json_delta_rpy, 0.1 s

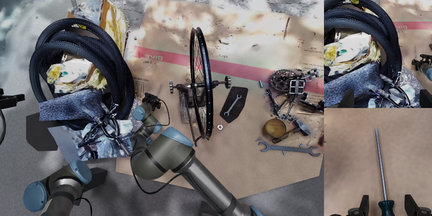R 625 130 41, 55 -5 -84, -15 -99 -4, 53. L 373 446 752, 49 0 -87, 0 -100 0, 88. Camera 350 -158 1227, 19 18 -97, 25 -96 -13

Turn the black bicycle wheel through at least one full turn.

{"right": {"position": {"x": -0.7, "y": 0.0, "z": -0.4}, "rotation": {"roll": 0.3, "pitch": -0.1, "yaw": 0.8}, "grip": 0.54}}
